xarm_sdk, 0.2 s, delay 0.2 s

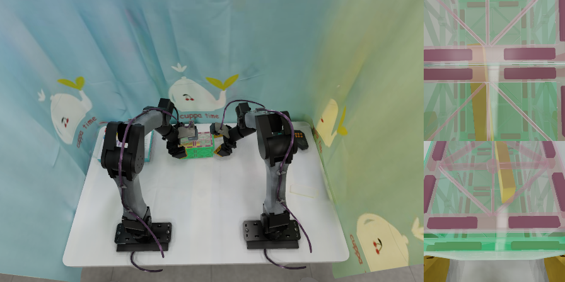R 361 -37 34, -6 79 -61, 100 6 -1, 74. L 351 92 48, 3 -45 -89, -100 -5 0, 86. Camera -197 -25 925, 54 0 -84, -2 -100 -1
right.set_servo_cartesian([360.6, -37.2, 34.1, -178.8, -52.3, 92.4])
right.set_gripper_position(675)
left.set_servo_cartesian([350.8, 92.4, 48.0, -179.7, -26.8, -87.2])
left.set_gripper_position(786)

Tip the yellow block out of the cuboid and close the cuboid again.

right.set_servo_cartesian([360.0, -52.9, 34.7, -178.6, -52.2, 92.3])
right.set_gripper_position(626)
left.set_servo_cartesian([350.4, 102.5, 47.8, -179.7, -27.3, -87.1])
left.set_gripper_position(738)
